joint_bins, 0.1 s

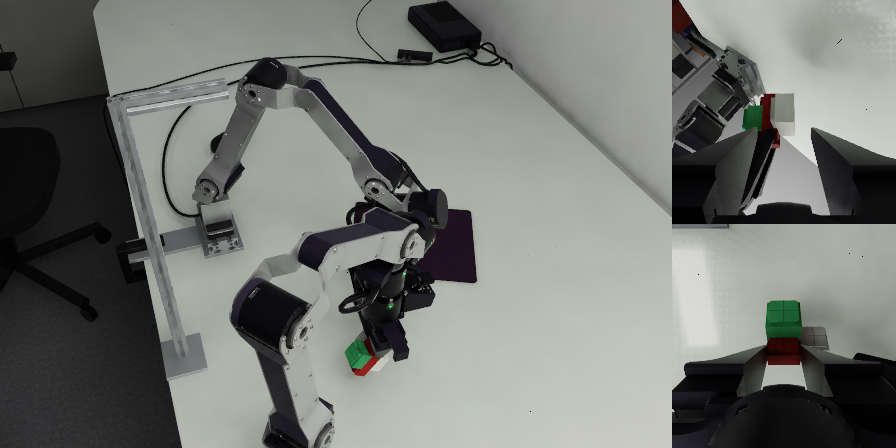R joints 36 82 51 -59 -2 36, 172 -154 109, -3 2 -100, -1 100 2, 31. L joints -42 116 70 -27 57 25, 197 -82 105, -44 -73 -52, 79 -5 -61, 46. Camera -88 -726 955, 24 69 -68, 95 -32 0

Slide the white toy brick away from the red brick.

127 126 126 128 128 130 0 126 129 128 131 127 126 132
